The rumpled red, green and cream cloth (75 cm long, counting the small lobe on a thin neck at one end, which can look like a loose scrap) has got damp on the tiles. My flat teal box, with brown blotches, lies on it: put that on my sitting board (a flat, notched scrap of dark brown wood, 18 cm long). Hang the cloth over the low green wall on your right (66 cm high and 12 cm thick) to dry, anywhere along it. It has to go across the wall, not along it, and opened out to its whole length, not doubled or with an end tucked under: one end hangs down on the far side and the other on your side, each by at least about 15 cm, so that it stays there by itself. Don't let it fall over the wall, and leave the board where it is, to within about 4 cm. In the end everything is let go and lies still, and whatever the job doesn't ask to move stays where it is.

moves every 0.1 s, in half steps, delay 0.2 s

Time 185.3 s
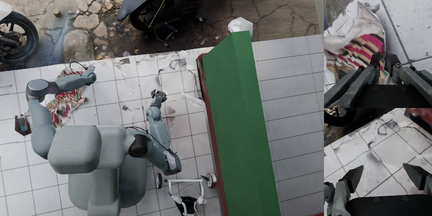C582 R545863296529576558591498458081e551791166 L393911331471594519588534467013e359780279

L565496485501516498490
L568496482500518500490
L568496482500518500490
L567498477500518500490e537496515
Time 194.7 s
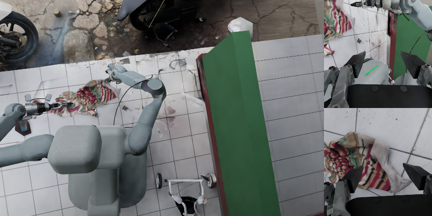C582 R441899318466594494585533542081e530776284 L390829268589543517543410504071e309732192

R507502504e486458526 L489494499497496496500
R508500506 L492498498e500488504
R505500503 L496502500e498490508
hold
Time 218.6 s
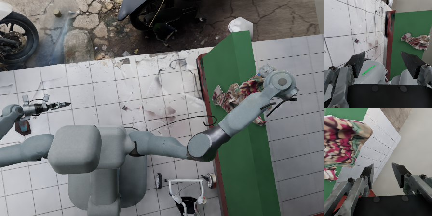C582 R670700288568570520546437563038e561677214 L388827268590540519540409506071e309730192

hold
hold
hold
hold
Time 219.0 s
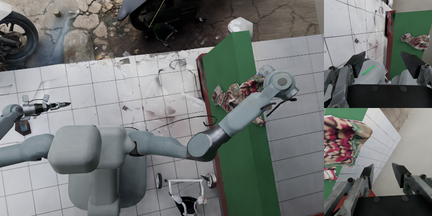C582 R670699288568570520546437563038e561677214 L388827268590540519540409506071e309730192

hold
hold
hold
hold
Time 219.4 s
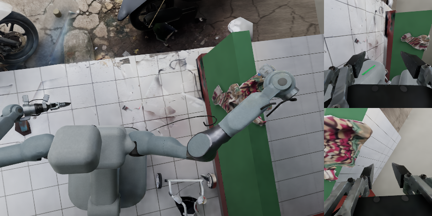C582 R670699288568570520546437563038e561677214 L388827268590540519540409506071e309730192

done
